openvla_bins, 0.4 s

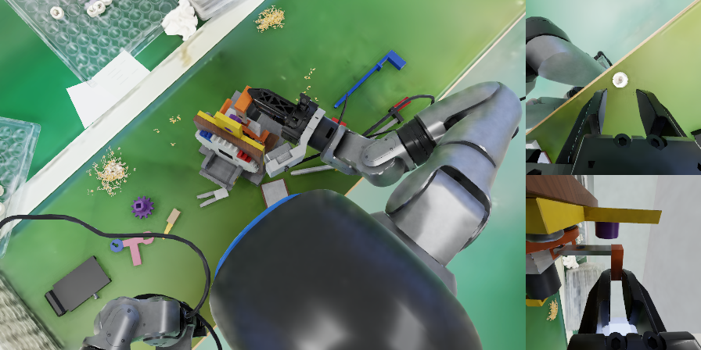R -12 -119 607, -86 -51 9, 0 -17 -99, 12. L -126 258 675, 4 43 90, -99 12 -1, 35. Camera 765, 0 -19 -98

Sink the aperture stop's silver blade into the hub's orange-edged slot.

128 129 133 128 128 128 0 128 128 128 128 128 128 115
